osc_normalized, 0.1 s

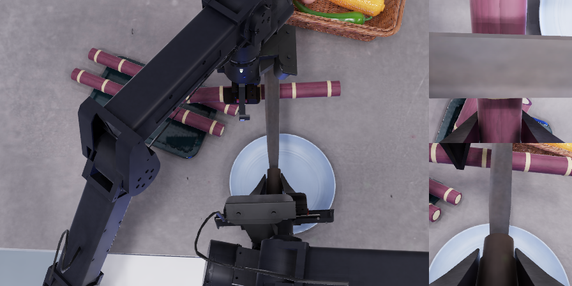R 190 -23 159, 88 -4 -47, 4 -99 15, 26. L 365 35 123, 0 2 -100, -100 -4 0, 28. Camera -13 11 852, 36 9 -93, 5 -100 -7

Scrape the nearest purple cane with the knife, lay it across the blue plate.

[0.002, 0.053, -0.032, -0.073, -0.005, 0.000, 1.00, 0.000, 0.000, 0.000, 0.000, 0.000, 0.000, 1.00]
